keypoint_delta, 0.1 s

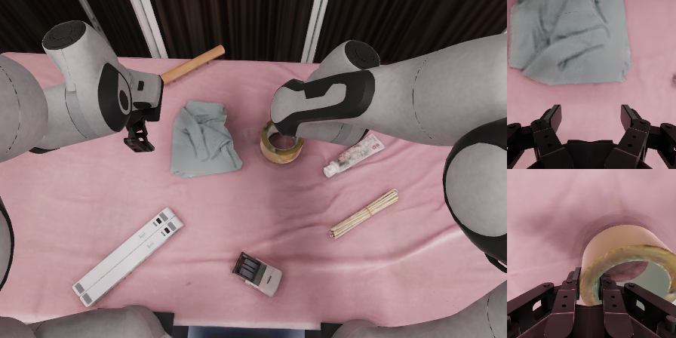R 103 799 432, -28 95 11, -38 -1 -93, 18. L -233 747 378, 14 99 0, -1 0 -100, 70. Camera 853, 1 93 36, 100 -1 0

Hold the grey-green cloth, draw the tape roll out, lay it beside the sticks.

R508500460488498482504499515 L500500500500500505500500496
